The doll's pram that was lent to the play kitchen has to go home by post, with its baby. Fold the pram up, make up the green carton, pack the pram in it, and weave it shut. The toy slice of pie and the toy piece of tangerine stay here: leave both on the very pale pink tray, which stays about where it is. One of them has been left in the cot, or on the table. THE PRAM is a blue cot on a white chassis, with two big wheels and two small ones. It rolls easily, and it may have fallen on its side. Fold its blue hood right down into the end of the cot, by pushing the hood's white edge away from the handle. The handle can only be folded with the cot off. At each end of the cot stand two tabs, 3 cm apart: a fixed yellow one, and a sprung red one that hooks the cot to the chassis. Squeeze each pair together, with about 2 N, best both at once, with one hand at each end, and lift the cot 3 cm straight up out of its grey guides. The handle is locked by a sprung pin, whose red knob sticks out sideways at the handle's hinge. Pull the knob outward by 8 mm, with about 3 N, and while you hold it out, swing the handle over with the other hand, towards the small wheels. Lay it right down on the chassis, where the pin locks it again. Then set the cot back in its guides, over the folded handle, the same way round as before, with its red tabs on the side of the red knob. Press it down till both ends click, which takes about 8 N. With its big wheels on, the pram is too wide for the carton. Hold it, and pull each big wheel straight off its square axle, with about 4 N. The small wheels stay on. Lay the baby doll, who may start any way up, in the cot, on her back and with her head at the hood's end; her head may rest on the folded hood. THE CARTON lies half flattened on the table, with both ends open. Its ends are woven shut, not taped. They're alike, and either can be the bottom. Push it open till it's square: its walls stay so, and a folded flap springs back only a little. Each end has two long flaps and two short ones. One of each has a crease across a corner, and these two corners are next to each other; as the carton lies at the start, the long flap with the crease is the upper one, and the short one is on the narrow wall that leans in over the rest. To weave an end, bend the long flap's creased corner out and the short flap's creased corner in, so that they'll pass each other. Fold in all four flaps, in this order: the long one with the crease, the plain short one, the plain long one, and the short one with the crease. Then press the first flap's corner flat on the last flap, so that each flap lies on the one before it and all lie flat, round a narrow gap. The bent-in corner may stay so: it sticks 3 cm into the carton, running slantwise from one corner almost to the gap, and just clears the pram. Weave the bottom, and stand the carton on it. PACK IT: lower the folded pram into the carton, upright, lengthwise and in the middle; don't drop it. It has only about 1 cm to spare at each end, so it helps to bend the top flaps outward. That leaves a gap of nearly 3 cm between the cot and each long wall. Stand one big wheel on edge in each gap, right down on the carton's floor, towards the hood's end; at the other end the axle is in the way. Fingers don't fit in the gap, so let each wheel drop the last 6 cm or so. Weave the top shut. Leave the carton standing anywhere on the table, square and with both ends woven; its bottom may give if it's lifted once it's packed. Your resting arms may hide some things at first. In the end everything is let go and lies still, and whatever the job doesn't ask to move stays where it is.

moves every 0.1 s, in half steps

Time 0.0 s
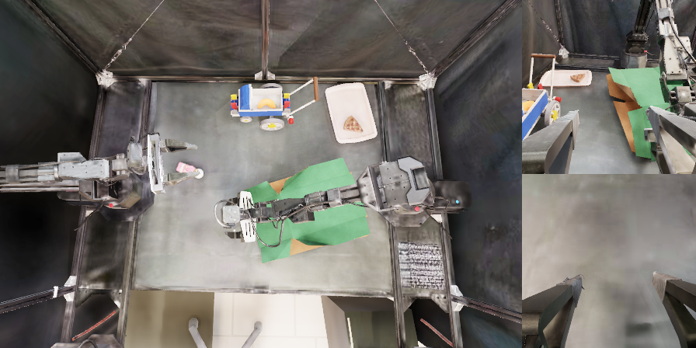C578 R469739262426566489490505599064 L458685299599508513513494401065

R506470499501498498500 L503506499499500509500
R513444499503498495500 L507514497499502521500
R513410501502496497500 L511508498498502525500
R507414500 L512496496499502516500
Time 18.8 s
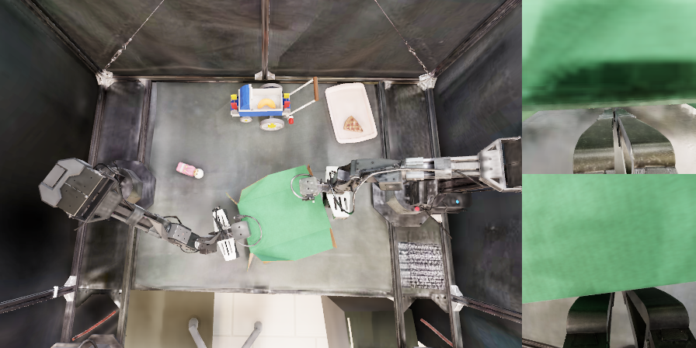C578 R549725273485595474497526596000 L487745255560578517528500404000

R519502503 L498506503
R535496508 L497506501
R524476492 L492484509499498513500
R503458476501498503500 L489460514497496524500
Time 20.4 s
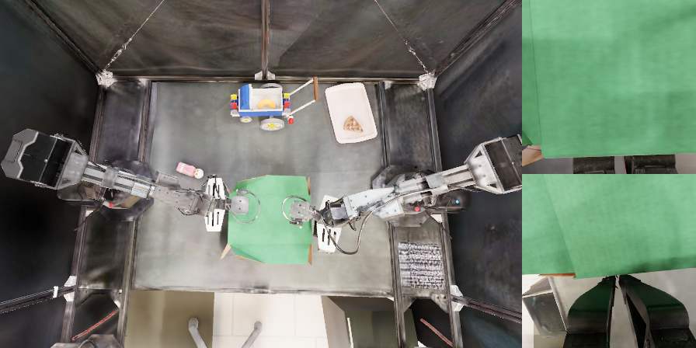C578 R538719250478594474523531592000 L473734273533594501496502400000

R434490465497530508500 L472500544496530500500
R433492467497528508500 L475502543496530500500
R436492471497528508500 L479502544496528500500
R435488472497530508500 L483504541496528500500
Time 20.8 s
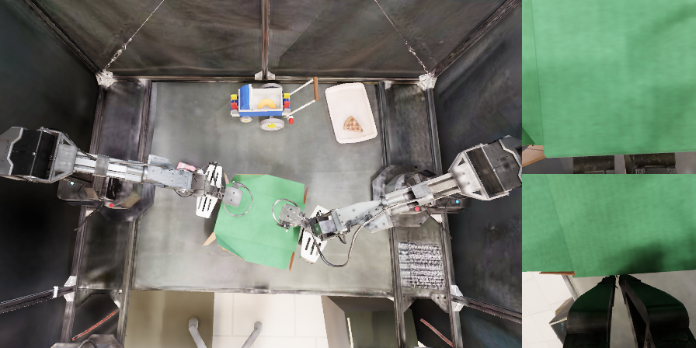C578 R527719244471593477541534585000 L469733281533594492473501404000

R438490475497530508500 L493500541496528500500
R439488477497528508500 L502498542496528500500
R444490481497526508500 L507498538496526500500
R445488482497526508500 L514496537494526498500
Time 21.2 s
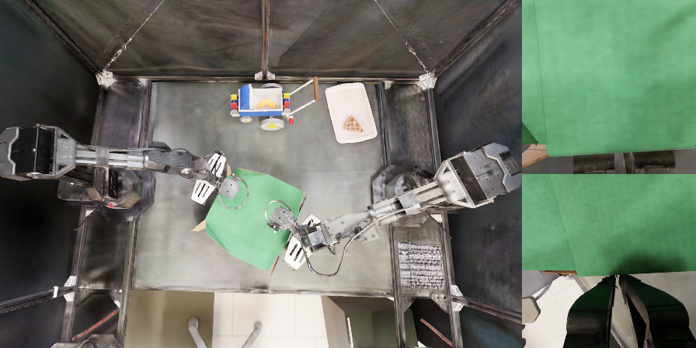C578 R518719240465592481556537574000 L469733288530594484453500412000

R450488485497524508500 L516498531496524500500
R458490487500522507500 L516500527496522500500
R469488492500514507500 L515500517497514501500
R474488493500510507500 L515500514497510501500
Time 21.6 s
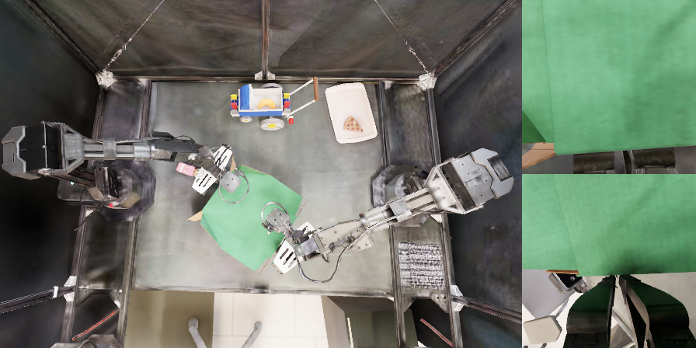C578 R512718238461591485565539565000 L471733292528594479441499419000

R474488496500510507500 L516500512497510501500
R476490497501510506500 L516500512496510500500
R481490500501506506500 L512500508497506501500
R489490502 L508500503
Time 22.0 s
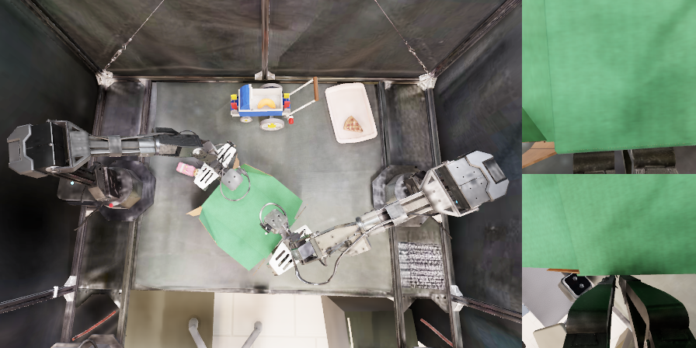C578 R509718237459590486568540561000 L472733294526594477436499423000

R493490503 L506500499
R495496504502500501500 L504500498
R497500508 L504498498498500499500
R500504512503500499500 L502496497
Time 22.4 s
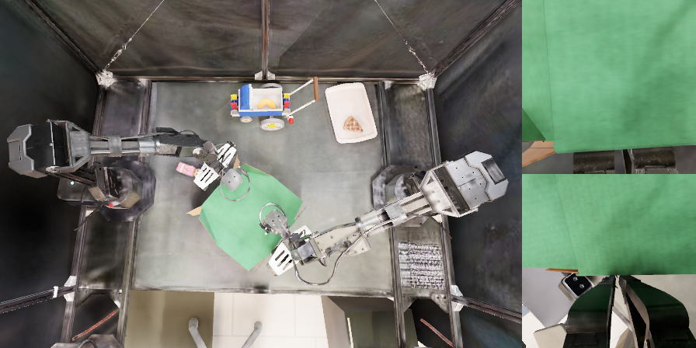C578 R509719237459590486568540561000 L472733294526594477436499423000

R498502511 L502494497
R501502510 L502494497
R499500509 L504494498
R501500510 L504494498
R499498509 L502496497
R500498512 L504494498
R498498511 L506494499
R500498512 L504494498
R498496511 L504496498
R501498510 L504494498
R500498512 L506494499
R500498512 L504496498
R500498512 L504496498
R498498511 L504496498
R500498512 L504496498
R501498510 L502496497
R500498512 L504496498
R501498510 L504494498
R499496509 L504494500
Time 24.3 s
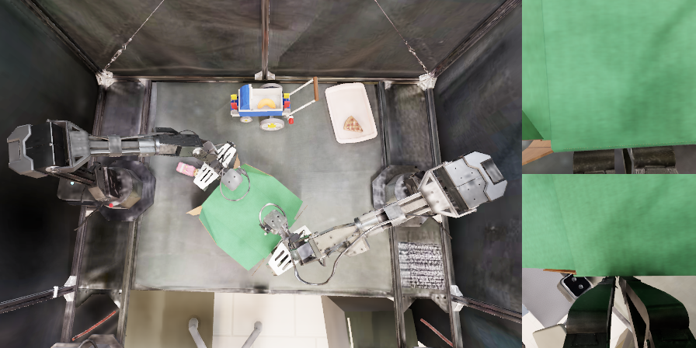C578 R509719236459590487568540561000 L472732294526594476436498423000

R498496511 L503496499
R499496509 L503496499
R498496511 L503496499
R500498512 L503496499
R498498511 L504496500
R500496507 L503498499
R498494506
R491494499501508503500 L513496506499506497500
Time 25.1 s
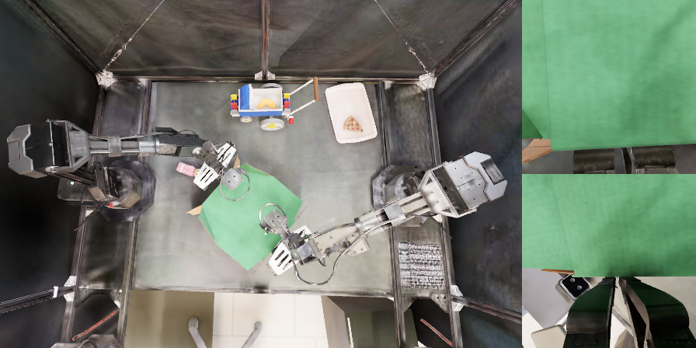C578 R509720237459590487569539561000 L472732294526593476436498423000

R483490494500516504500 L524494511500516496500
R474490486500522504500 L533498512499522497500
R470490481498524506500 L536502511499524502500
R466490478498524506500 L539502506499528502500
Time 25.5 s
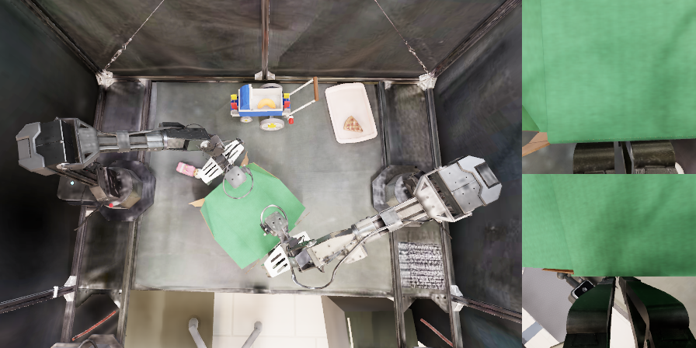C578 R506719235456590493576541550000 L477731297525593473425500433000

R464490479497526508500 L542502505497530501500
R462490478498528506500 L544502497497532501500
R462488478500528507500 L548502492499532502500
R462488478499530509500 L549502486499534502500
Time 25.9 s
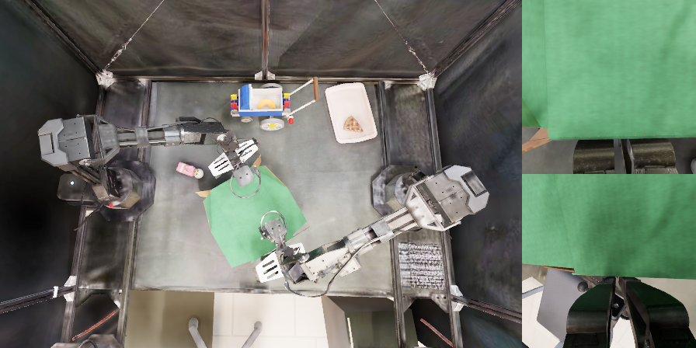C578 R500719232453588500583544535000 L485730298519593468414501449000

R460486477499530509500 L551502483500538500500
R459486479499530509500 L550500477500538500500
R458486476499530509500 L549500472499538502500
R459486479500530507500 L548500466499538502500
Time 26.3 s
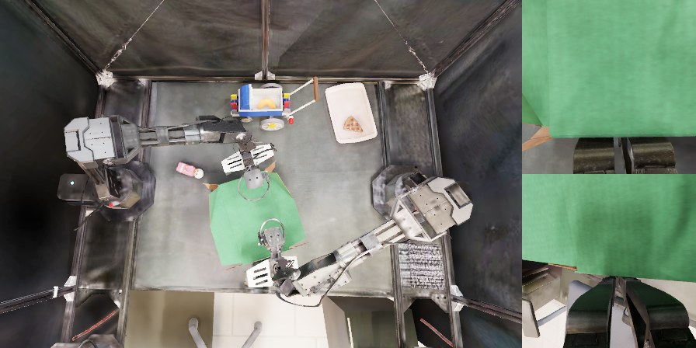C578 R493719228450586509586548517000 L494730296512593465405501470000

R461488480500530507500 L546500461500538500500
R462486481500528507500 L545500460500536500500
R464484482500528507500 L542498456500536500500
R465486485500528507500 L538500455502534501500
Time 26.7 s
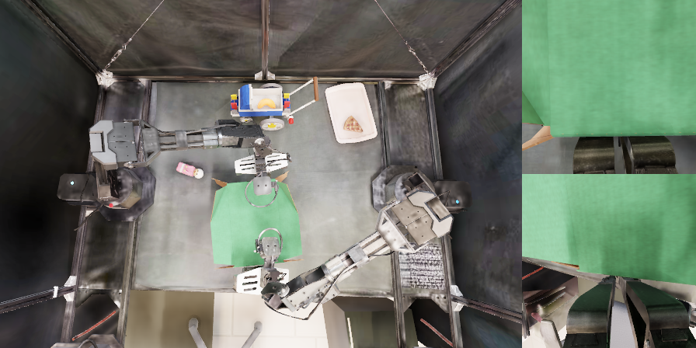C578 R486718225450585518586551500000 L502730291505593463401502490000

R468482484500526507500 L535498453500532500500
R469482485500522507500 L529498455499530502500
R471482489500522507500 L526498455500528500500
R482482491500514504500 L516498468500518500500
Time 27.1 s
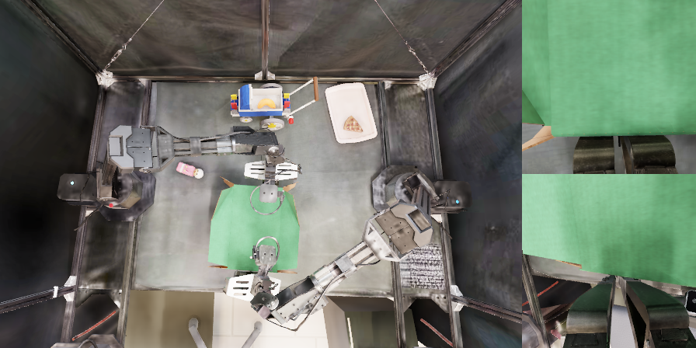C578 R481718223451584524584553488000 L507729286500593463400502506000

R493486493501506503500 L506498475500510500500
R497462493 L501472498
R499438487 L503446514
R501420484 L503432525
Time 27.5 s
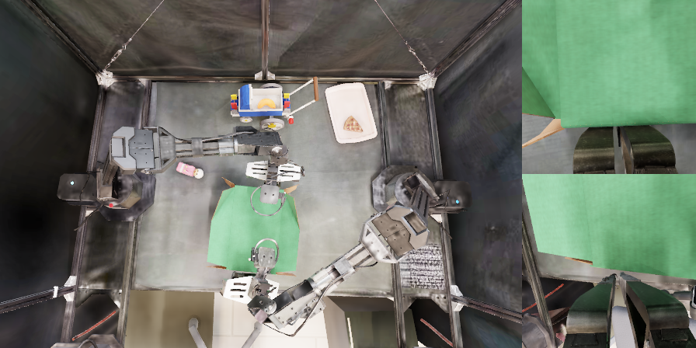C578 R480713223451583526583553486000 L508725285498593463401502510000

R503416481 L503428533
R505440482 L501450529
R506466483 L501472517
R505486484 L498490506
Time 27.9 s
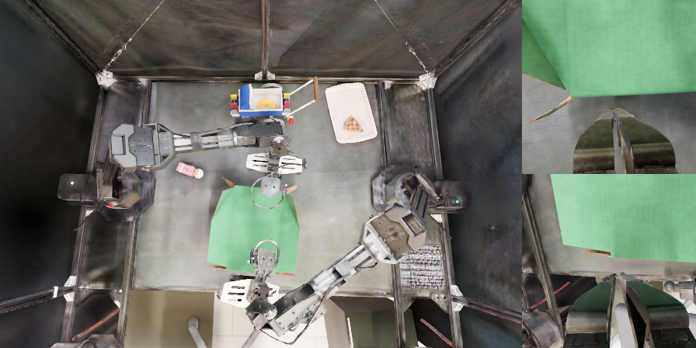C578 R480706223451583527583553486000 L508719289497593463401501511000

R507494485 L499498502500496500500
R506498487500496500500 L496504500501498503500
R506506490 L494508501
R505508492501498498500 L491516499498498506500
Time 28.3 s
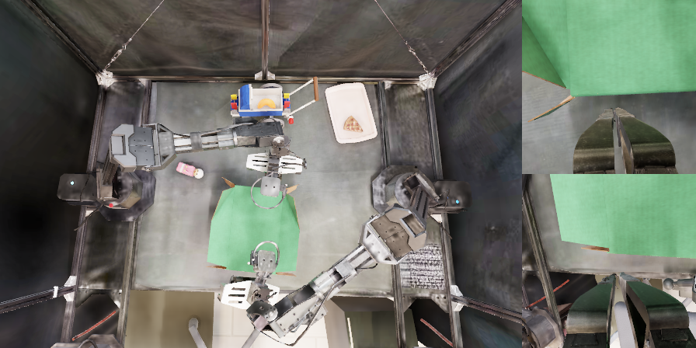C578 R480706222451583526583553486000 L508719289497593463401501511000

R505506492 L494514498498498506500
R506502494 L492512497498498506500
R505498492 L494508498
R505496492 L494506498
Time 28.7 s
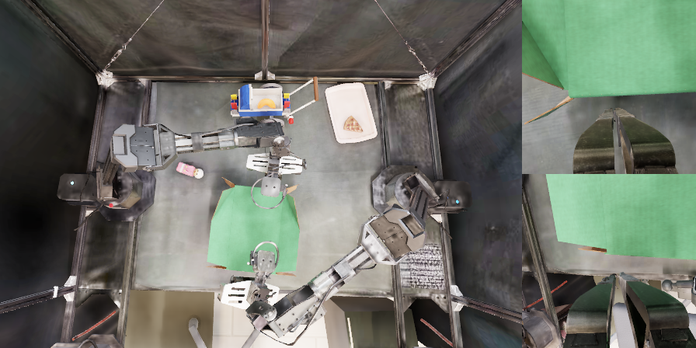C578 R480707222452583526584553487000 L508720289496593463401500511000

R506496494 L496506500
R505496492 L494506498
R506496494 L495506497
R506496494 L495506497
R505496492 L496506500
R506496494 L494506498
R505494492 L494506498
R505496492 L494506498
R507496493 L494506498
R505494492 L496504500
R505496492 L495506497
R505494492 L495504497
R504496493 L496504500
R505494492 L496504500
R504496493 L496504500
R505494496 L495504497
R503494495 L496504500
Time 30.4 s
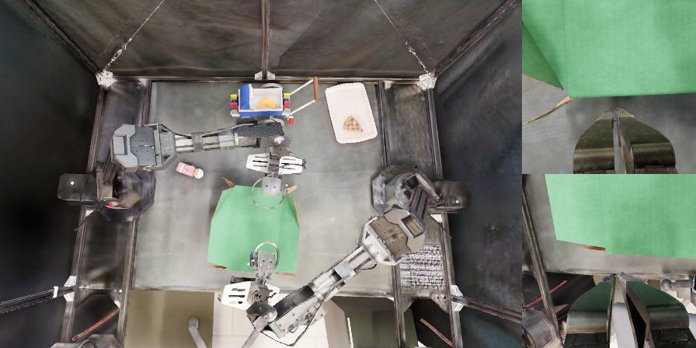C578 R480707221452583526584553487000 L508720289496593463401500510000

R504494498 L496504500
R504496498 L496504500
R504496498 L496504500
R504492498 L496504500
R504494498 L496506500
R503492495
R504494498
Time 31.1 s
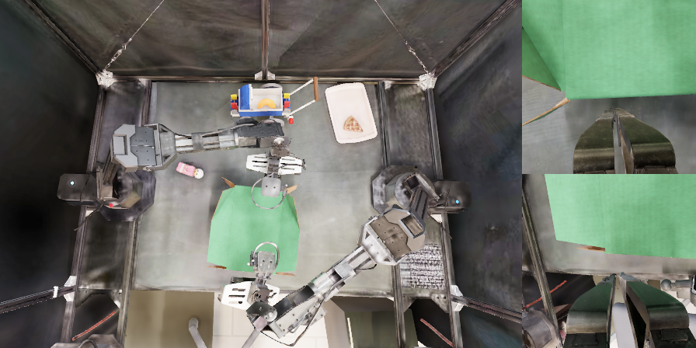C578 R480708221452584526584553487000 L507721288495593462401499510000

R503494495
R502492497
R505494496
R503496495 L506470502500500500514
R503496495 L510442499500500500513
R504494498 L516434501499500497509
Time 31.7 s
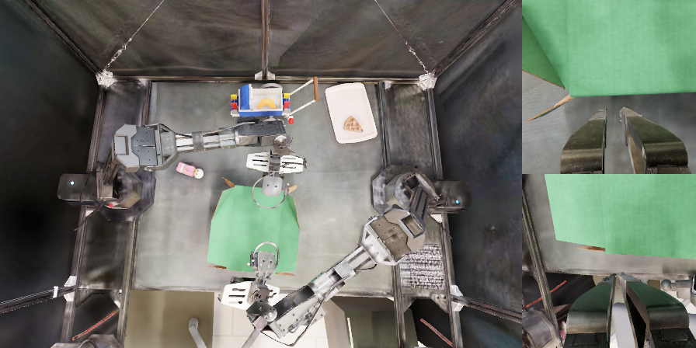C578 R480708221452584526584553487000 L508716288494592462400497509012

R504494498 L511428498500500496512
R503494495 L506418494500502496511
R503494495 L504418493502502497507
R503494495 L496420483508498495513
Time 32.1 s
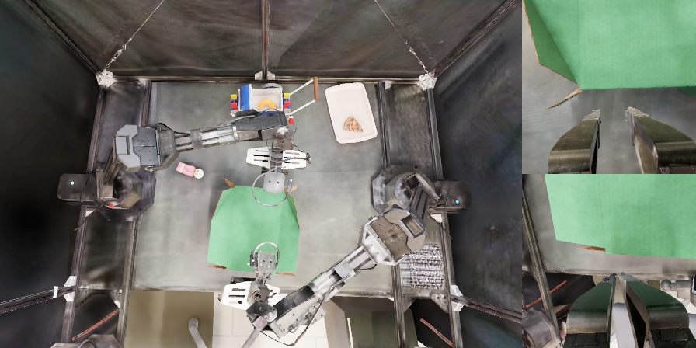C578 R480708221452584526584553487000 L508705289494592462400496508026

R503492495 L487420473515494495512
R504496498 L483410460519494493506
R503494495 L489422469514498490500
R504492498 L480444461521494490505
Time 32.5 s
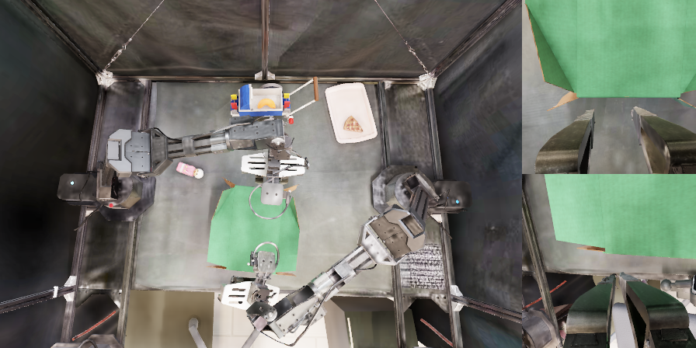C578 R480708221452584526584553487000 L505696284494595470400495503035

R504494498 L469460449531486492505
R503492495 L472468454526490493500
R505496496 L465472447526494488500
R503496495 L456470453532488483500
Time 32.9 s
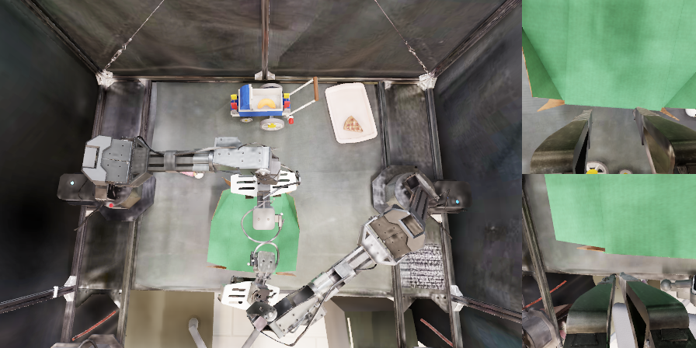C578 R480708221452584526584553487000 L499693276498599487400497494039

R504494498 L447464452537486476500
R505496496 L443462445537492472500
R502494497 L443466456535494468500
R504496498 L443466466533494464500
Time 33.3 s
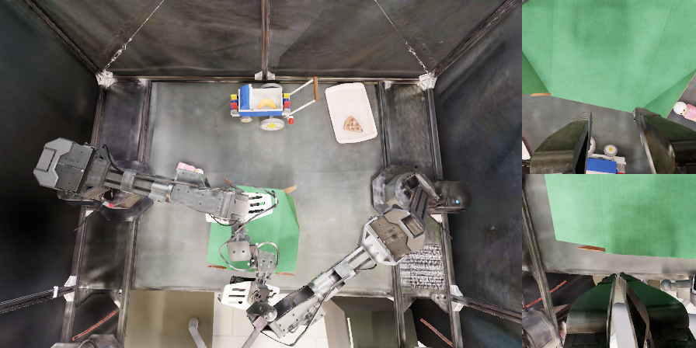C578 R480708221452584526584553487000 L489689268513599509402514487039

R503494495 L445466472527498458500
R503492495 L448464474525502454500
R504496498 L450466475520506454500
R504496498 L452468474516508453500
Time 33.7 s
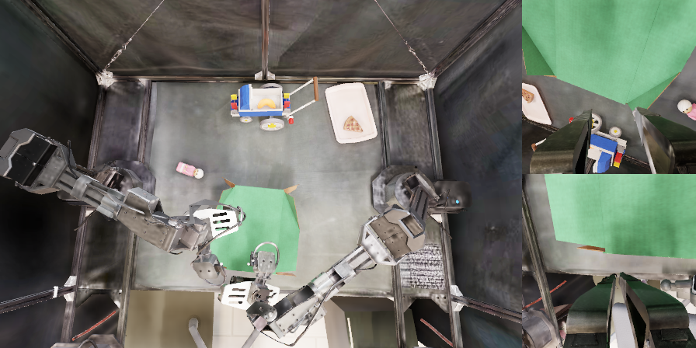C578 R480708221452584526584553487000 L478685263536591522409539490039

R504494498 L454472475511512453500
R503492495 L457472475509516453500
R509482515504484493500 L461478472506520454500
R515472536507470485500 L461480468500522455500
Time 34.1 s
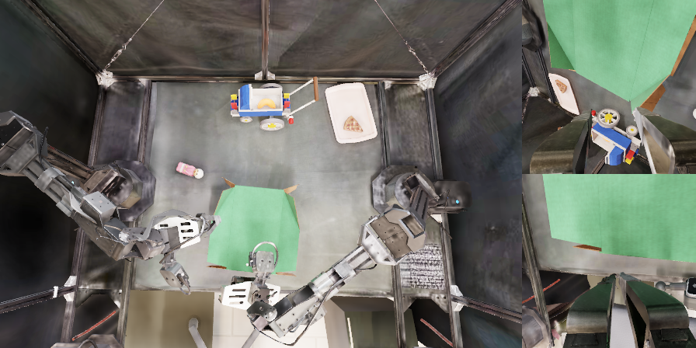C578 R481709221454585525587549495000 L469681259561577520422562498039

R518458554505462484500 L462486466496526457500
R514450568504464486500 L459488464495528459500
R515452569503464488500 L460510462494530461500
R521456563503462488500 L462530459491532461500
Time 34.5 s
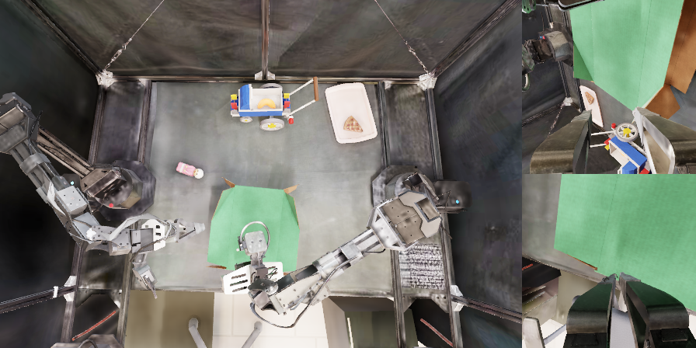C578 R484704231458589518590538520000 L461682254579561507439579503039

R522460552501466491500 L476556468496524473500
R520464543499472494500 L490572479501516484500
R517466540499476494500 L500580486505510489500
R512472529499484497500 L503558488505506492500
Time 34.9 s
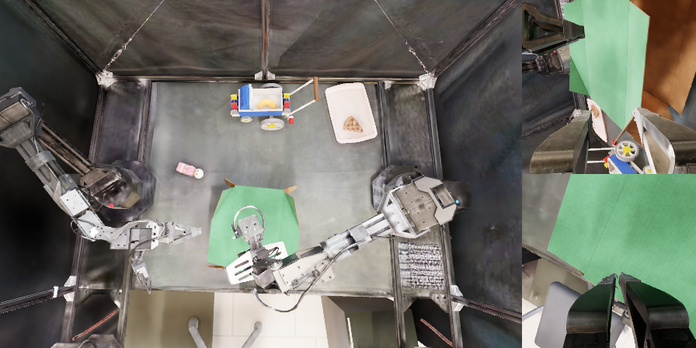C578 R488701238461591512587532537000 L458693252585553500447585504039

R514472530498482499500 L498560489507508497500
R519472533500478500500 L494568494504508500500
R520468539500474500500 L490582496503508502500
R514474530497484501500 L493558496504508500500
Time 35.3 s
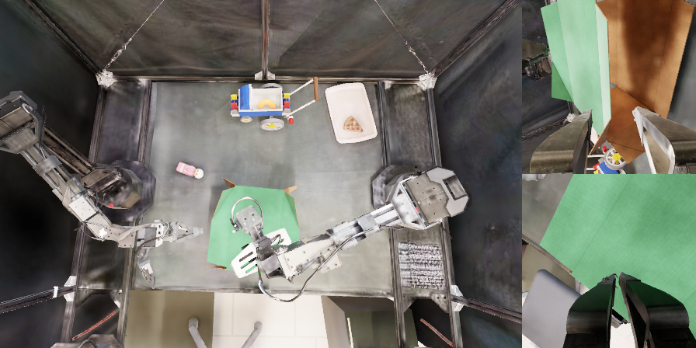C578 R491698242462592507581530550000 L457705253585553498447585505039

R520472536497478501500 L497530493507508500500
R528470542500466500500 L501510491506506499500
R536464551501460503500 L503506492
R538466553501460503500 L503506492
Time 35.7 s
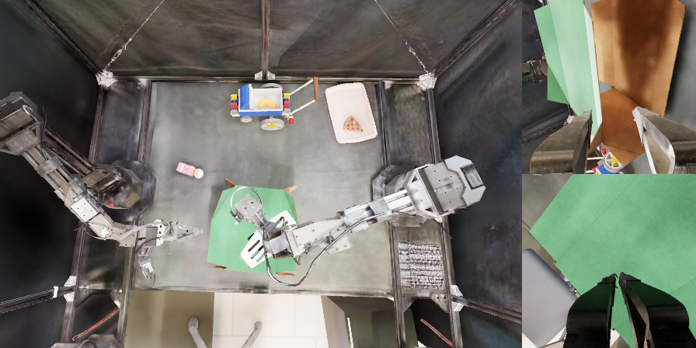C578 R496695249463593500568528568000 L457707253585553497447585507039

R540472549498460506500 L501508491
R542476546500460507500 L503506492
R543482544501460510500 L503506492
R544488542500460512500 L503504492
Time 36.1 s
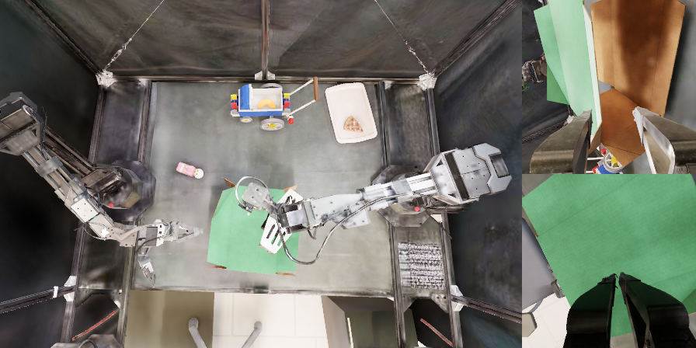C578 R503692257461592490544528585000 L457707253585553497447585507039

R544496542500462512500 L503504492
R545500541501462513500 L503504492
R545502541502464515500 L502506494
R547508537503464518500 L503504492
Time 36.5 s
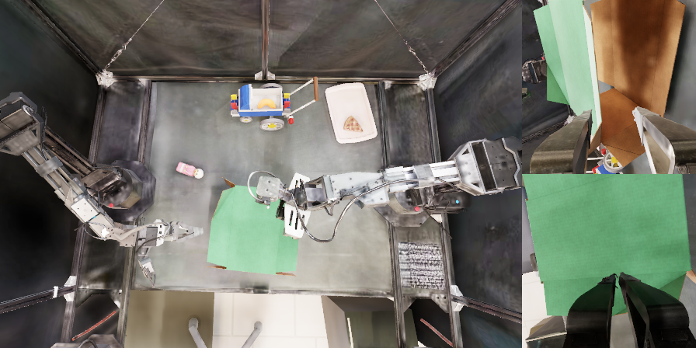C578 R512693264458589482517527595000 L457707253585553497447585507039

R548512536503466521500 L503502492
R550514537505468522500 L503504492
R550516537508472524500 L503504492
R552520538510474525500 L503504492
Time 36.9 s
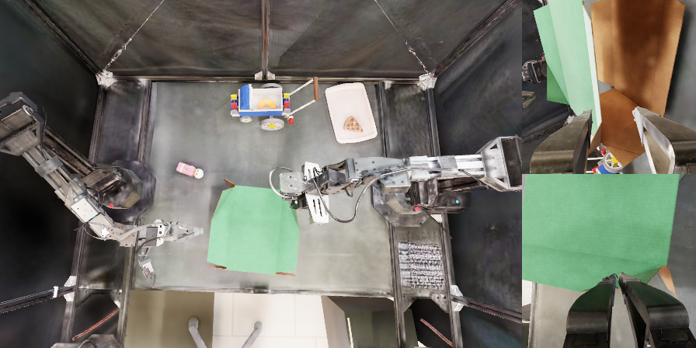C578 R521695270451584477490521597000 L457707253585553497447585507039

R549524534510476525500 L503504492
R546524532509480523500 L502506494
R534520524505488518500 L503504492
R528520520506492513500 L503504492
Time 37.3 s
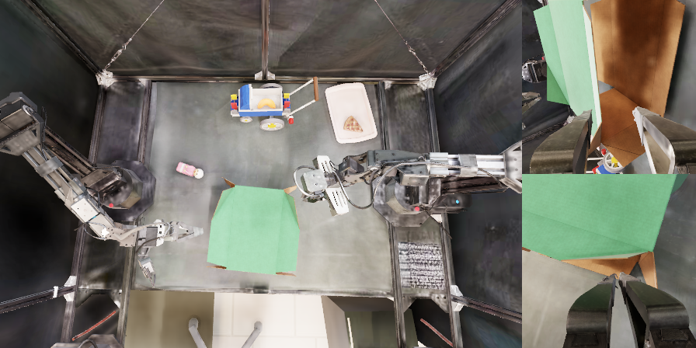C578 R529698275443578475473511596000 L457707253585553497447585507039

R521518516507494512500 L503504492
R518518516505496510500 L503504492
R516516512503498507500 L503504492
R513516513501500506500 L503502492
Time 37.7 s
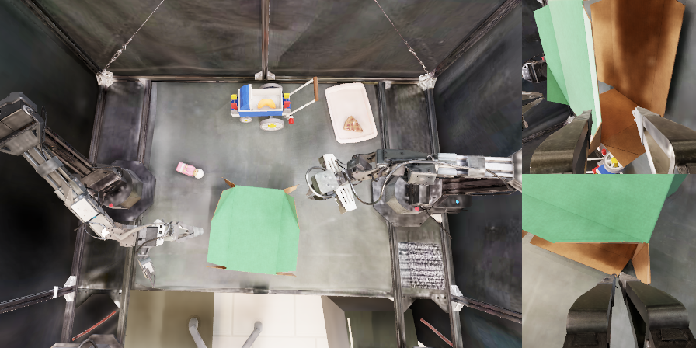C578 R532700277439576476467503594000 L457707253585553497447585507039

R511514512501500506500 L503504492
R506512509 L503504492
R503512507 L503504492
R500510504 L503504492
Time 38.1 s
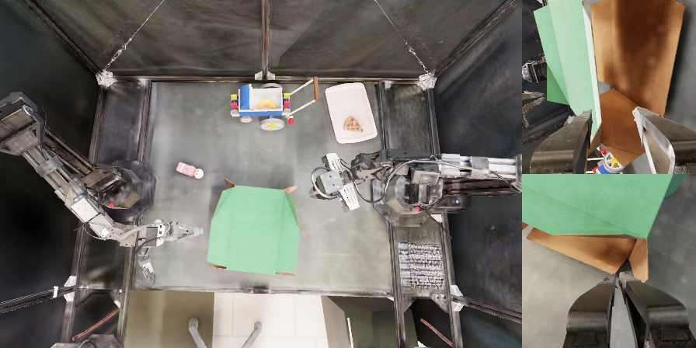C578 R534701278438574476466501594000 L457707253585553497447585507039

R497506505498502499500 L504498490501502498500
R496504502 L506494487
R494504501 L506494487
R494504501 L506494487
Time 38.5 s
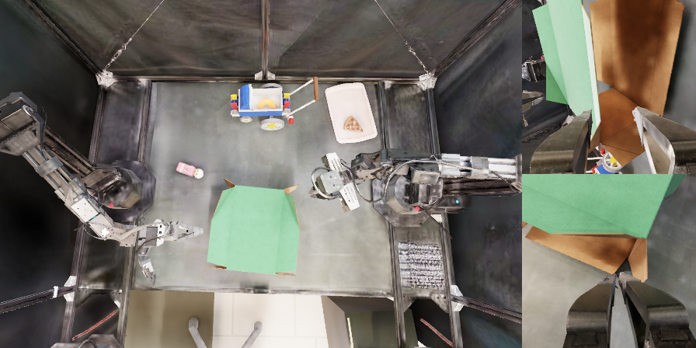C578 R534701278438575477465500594000 L457707253584553497447584507039

R496504502496504500500 L508492488
R494504501494504498500 L509492487
R494504501 L507492485
R496506502 L508492488
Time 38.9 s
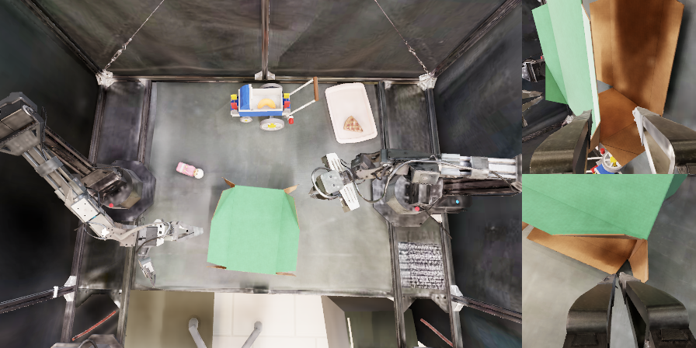C578 R533701278437574476465501594000 L457707253584554497447584507039

R496506502 L507492485
R495506504 L507492485
R495506504 L506492487
R496506502 L507492485
R496504502 L507490485
R496504502 L508494488
R496506502 L509492487
R496506502 L507492485
R495506504 L507492485
R496508502 L507492485
R495506504 L507492485
R496504502 L507492485
R495506504 L506494487
R496506502 L508492488
R496506502 L508492488
R496506502 L507492485
R495506504 L507492485
R496506502 L507492485
R496506502 L507492485
R495506504 L508494488
R495506504 L537488479496504491500
R495504504 L565488473493504488500
R496506502 L584486473493504486500
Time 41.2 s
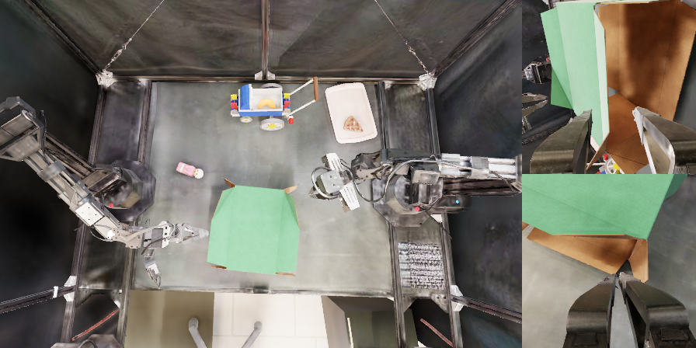C578 R533701278437574476465501594000 L462707251586550495450586504039

R495506504 L583498477495504490500
R496504502 L576512477500504493500
R496506502 L570520483
R494504501 L565520484
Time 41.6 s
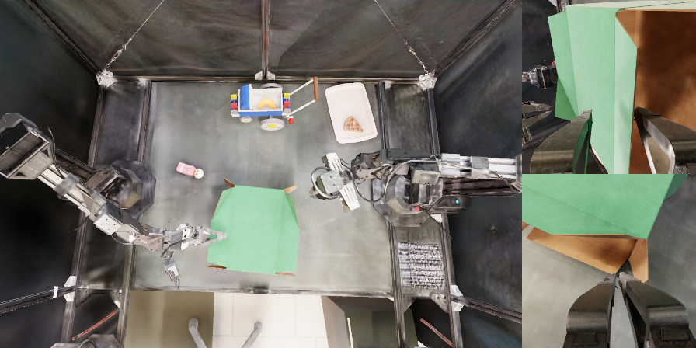C578 R534701278437574476465501594000 L474709249588548494452588502039

R471520498497506501500 L543510489
R444536495500508504500 L525500490
R450534492498506503500 L513496487
R446518484496504502500 L511496490499502497461
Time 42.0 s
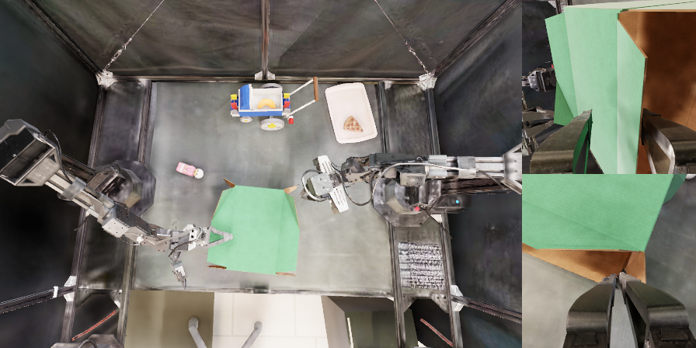C578 R527705277435573478467499594000 L477711249588547494453588503032

R437504483 L510496492499502497461
R432498480 L513488491500502512475
R435500480 L513484491502502527495
R458500485 L514478493499500521500
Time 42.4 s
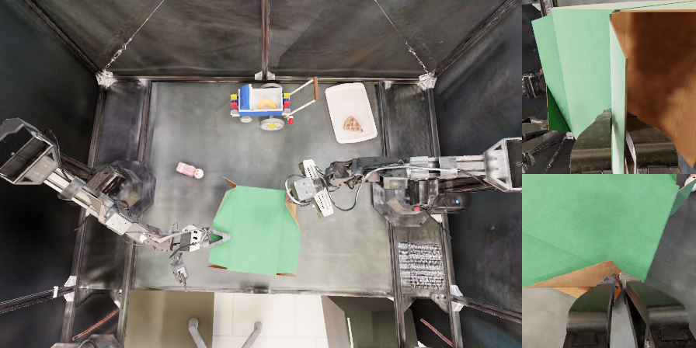C578 R517705275435573478467499594000 L477711248582557494444582506003

R478500490 L512482493493498507500
R488500497 L512484493
R490502496 L510486492
R514484504 L512484493
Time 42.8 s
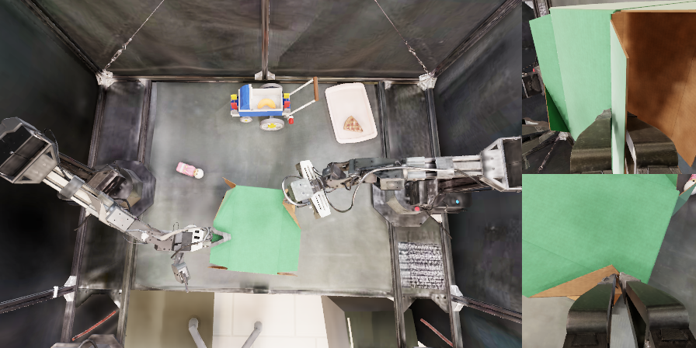C578 R517705274435573478467499594000 L477711248581559494441581504002

R538470515 L512484493
R534472517497506501500 L512486493
R531512529506506490514 L510484492
R528544534516502479510 L512484493
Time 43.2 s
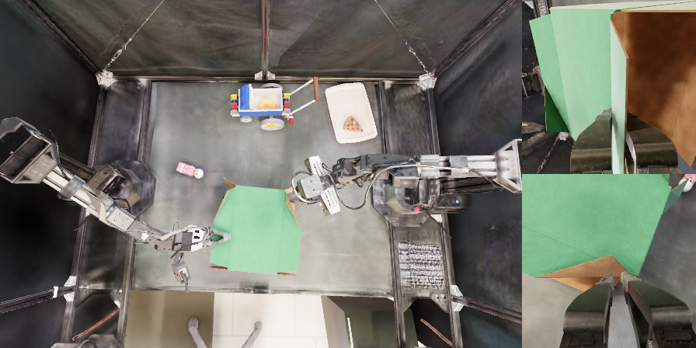C578 R522702277436575481467496594006 L477711248581559494441581504002

R531554541522502474515 L512484493
R529550544521504475508 L512486493
R521538535515504481505 L512484493
R515530533512504484511 L512486493
